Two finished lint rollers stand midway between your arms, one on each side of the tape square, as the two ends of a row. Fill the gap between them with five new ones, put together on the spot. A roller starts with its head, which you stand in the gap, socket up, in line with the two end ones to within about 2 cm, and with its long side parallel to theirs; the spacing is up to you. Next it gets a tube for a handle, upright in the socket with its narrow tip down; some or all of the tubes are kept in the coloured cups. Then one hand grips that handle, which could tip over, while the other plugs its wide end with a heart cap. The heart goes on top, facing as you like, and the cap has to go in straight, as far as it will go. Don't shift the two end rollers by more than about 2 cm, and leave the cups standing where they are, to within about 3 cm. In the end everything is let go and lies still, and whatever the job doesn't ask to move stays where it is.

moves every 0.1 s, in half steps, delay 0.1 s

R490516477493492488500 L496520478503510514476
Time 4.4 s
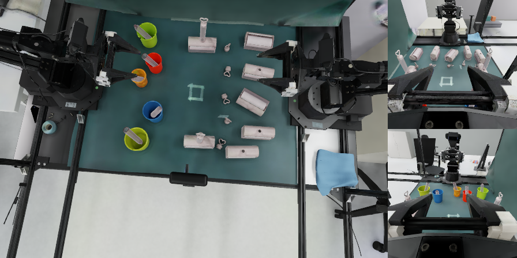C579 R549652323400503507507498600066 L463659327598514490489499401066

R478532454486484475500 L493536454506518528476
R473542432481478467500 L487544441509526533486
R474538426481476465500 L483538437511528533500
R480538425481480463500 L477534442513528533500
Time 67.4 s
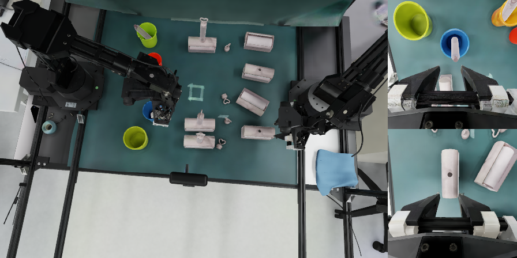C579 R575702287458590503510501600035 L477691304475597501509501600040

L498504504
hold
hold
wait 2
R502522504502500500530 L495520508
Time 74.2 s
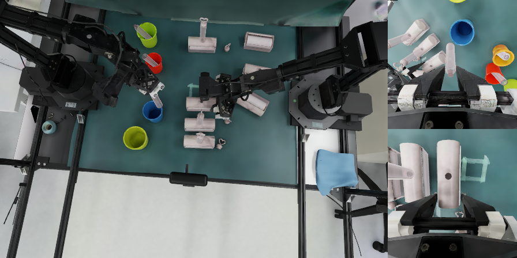C579 R520710314459591502505500600045 L471674314527595486423530557019

R494492498 L495484512481460481490
R498494498 L495484510479460482490
R498494498 L495486510477460482490
R498494498 L497486510477462482490
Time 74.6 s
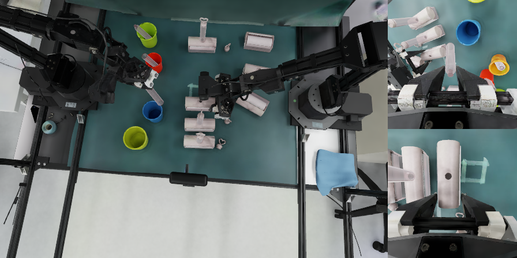C579 R519709314459591502506500600045 L468672316540590483416543533019

R500496498 L497488510477462484490
R500496498 L495488510475462484490
L495488510475464482490
L495488512473464482490
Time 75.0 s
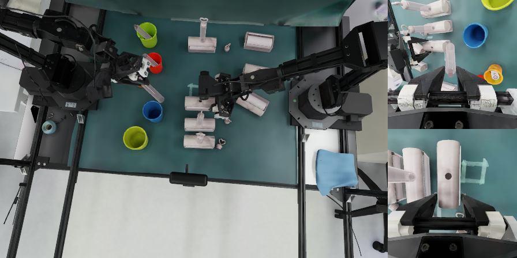C579 R519709314458591502506500600045 L466670317552583482416554507019

L495490510473464484490
L495490512471464484490
L495490512471466484490
L497488512471466482490
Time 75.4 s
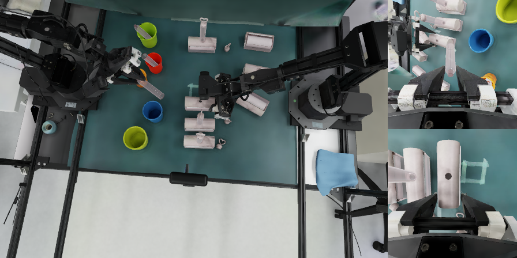C579 R519709314458591502505500600045 L463669319564575481423560480019

L495490512469466482490
L495490512469468482490
L497490512469470484490
L499488514467470484490
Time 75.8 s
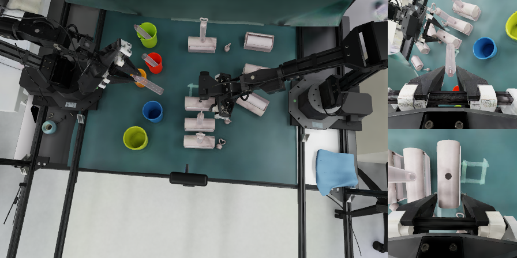C579 R519709314458591502505500600045 L461667321574565481435561454019

L499488514467470482490
L499486514465472483490
L497486512465474483490
L497486514463474483490
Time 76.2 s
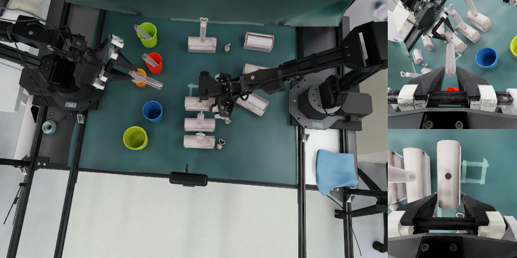C579 R519709314458591502505500600045 L459666323583553483451554432019

L497486512463474483490
L497488514463476483490
L495488512465478483490
L495488514463478483490
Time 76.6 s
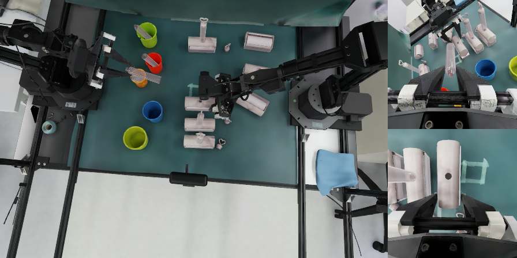C579 R519709314458591502505500600045 L457664325590541485467540414019

L495488512463482483490
L495488512462482481490
L495488514463482483490
L495490512467486484490
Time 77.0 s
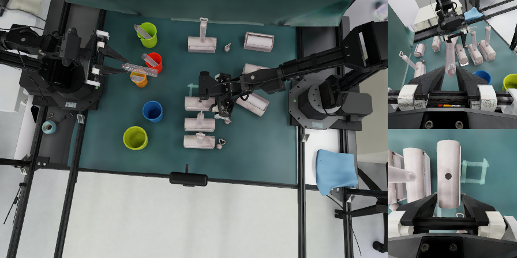C579 R519709314458591502505500600045 L455662327595527487481521404019

L497492510475488488490
L499494510473490488490
L497492510471490486490
L497492510475490488490
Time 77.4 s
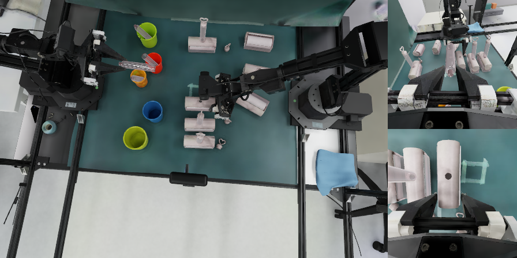C579 R519709314458591502505500600045 L453661328598517489487506401019

L501494508485494493490
L504498506494496498490
L506498504
L506498504
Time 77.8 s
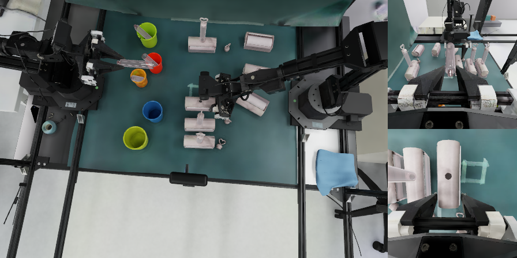C579 R519709314458591502505500600045 L452660328598514490490499401019

L506498504
L508498503
L506498502
L504498502
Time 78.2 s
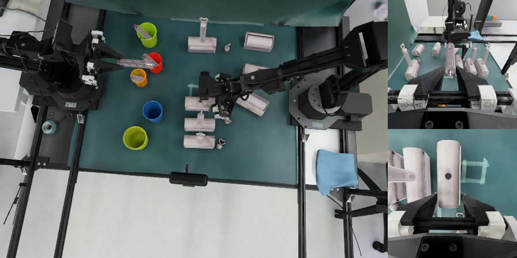C579 R519709314458591502505500600045 L453661329598514490490499400019

L502496502
L502494500
L502494500
L502496500
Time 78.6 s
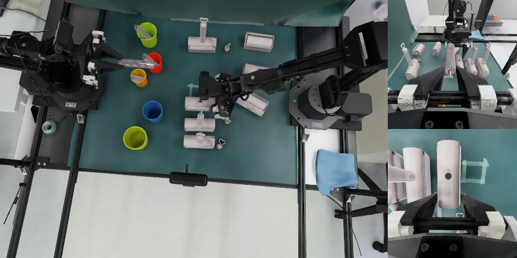C579 R519709314458591502505500600045 L453661329598515491491499400019

L500496500
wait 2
R500512496
R499520492500500502490
R499526490
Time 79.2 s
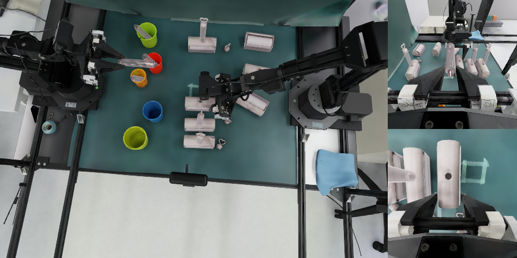C579 R519709314457590502506500600045 L453660329599514491491499400019

R501532490
R502528494
R502526498
R504528500
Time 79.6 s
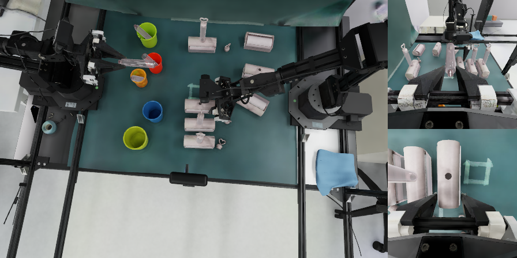C579 R519712312456590502505500600045 L453660329599514491491499400019

R504530500
R502526500
R502520500
R504516500
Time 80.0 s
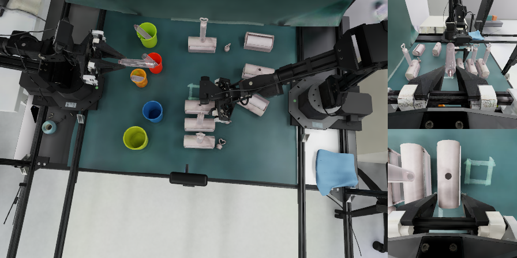C579 R519714312456590502505500600045 L453660329599514491491499400019

R502512500
R504512500
R504512500
R502510498
R502510500
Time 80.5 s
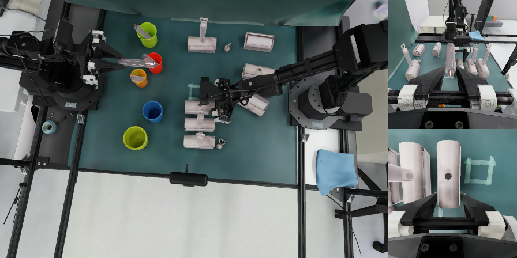C579 R519715312457590502505500600045 L453660329599514491491499400019

R502506500
hold
hold
hold
R498498500500498502514
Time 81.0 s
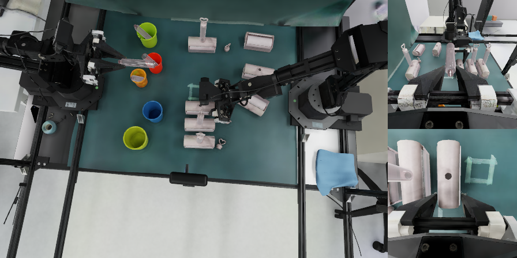C579 R519716312457590502505500600045 L453660329599514491491499400019

R500500500500498500505
hold
hold
hold
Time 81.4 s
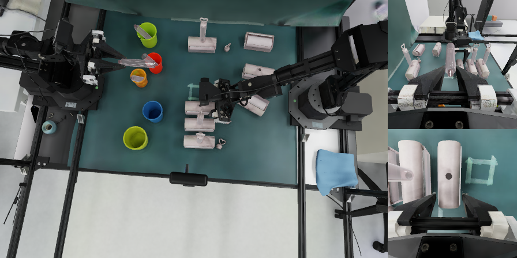C579 R519716312457590502505500600050 L453660329599514491491499400019

hold
hold
R512472501500500502500 L530498496
R522446502 L558496494500498498490
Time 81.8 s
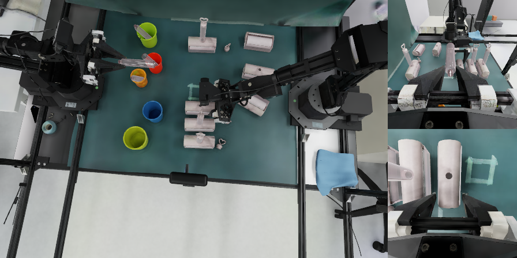C579 R520716312458591502504500600050 L454660329599514491491499400019

R528420498 L577496490
R520438498 L556496492
R512448497497500512500 L556496492
R508452499495498518500 L568496493504498500490
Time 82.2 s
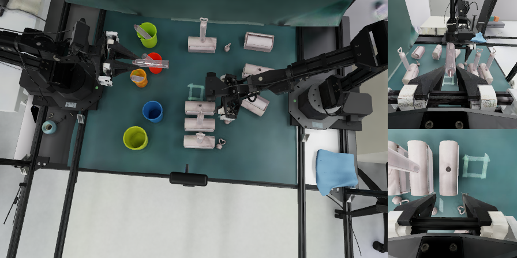C579 R524706312456590502505500600050 L466660328599514493493499400019

R506442500494498525500 L580498492
R502442506494500529500 L583498490
R501444510494500533500 L583498490500502496490
R499448512496500532500 L583496490500504496490
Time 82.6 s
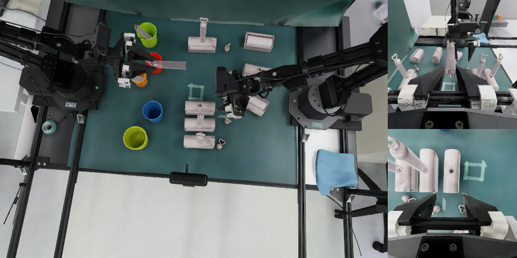C579 R525696312443582498502504600050 L480661327599515493493499400019

R497464510498502522500 L554494494
R501466510498502522500 L552494496
R503458512498502526500 L564492495502504496490
R503450514498504532500 L578494494500506496490
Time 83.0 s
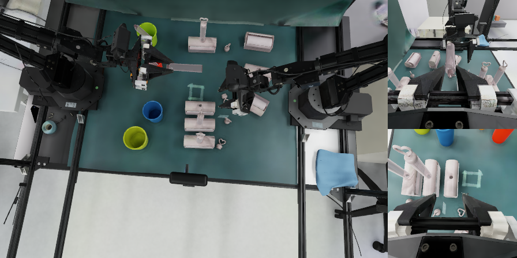C579 R526690313431573497501505600050 L492662325599515491491499400019

R501464512498504522500 L552494498
R505458516498504528500 L522492500
R510446521499504536500 L504488500
R500436526502506546500 L498490500
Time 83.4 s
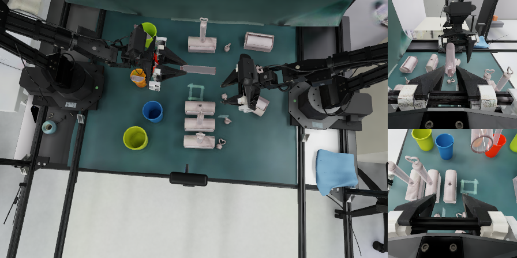C579 R527682315419559497501506600050 L498663325598515489489500401019

R492440529502508546500 L498488502
R488444529502508546500 L496492502
R488442531502508548500 L496492502
R494446529503508544500 L496492500
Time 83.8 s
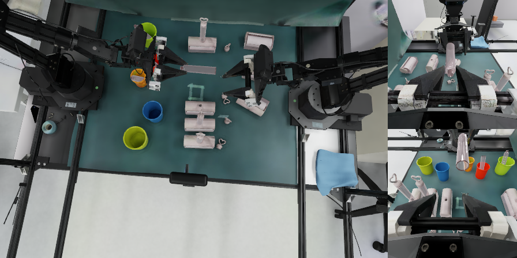C579 R526672319406534501503505600050 L498662325598514489489500401019

R500452524505506538500 L498494500
R502460520504506532500
R504468520502506526500
R503474516502506520500
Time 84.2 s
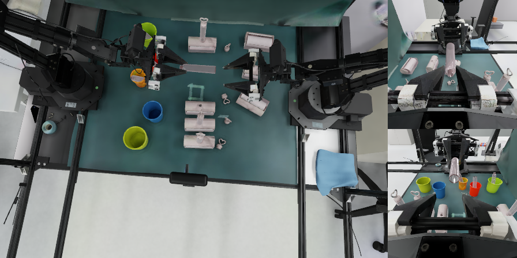C579 R527664322401514505505503600050 L498661325599513489489500401019

R503478514501504516500
R503482512501504514500
R503484512503504514500
R503484512501504512500
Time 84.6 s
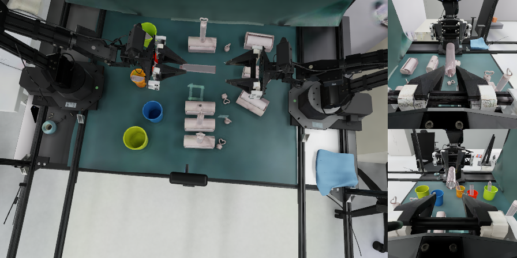C579 R528660323400505506506502600050 L498661325599513489489500401019

R503486512501504512500
R503490508501502508500
R501494508
R498500506
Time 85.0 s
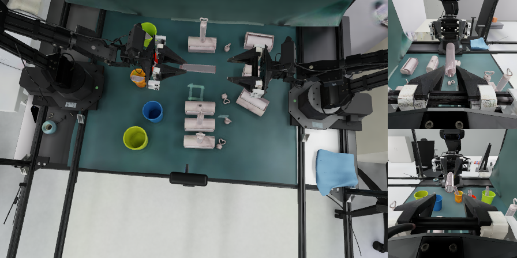C579 R528658324400500507507502600050 L498661325599513489489500401019

R498502504
R498502504
R498502504
R498502504
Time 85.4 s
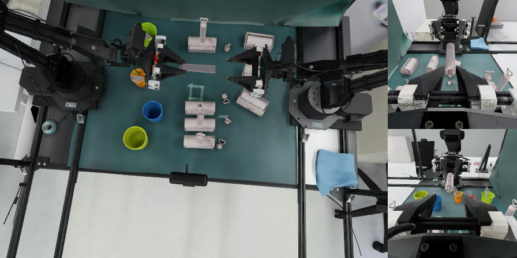C579 R528658325400500507507501600050 L498661325599513489489500401019

R498504504
hold
hold
hold
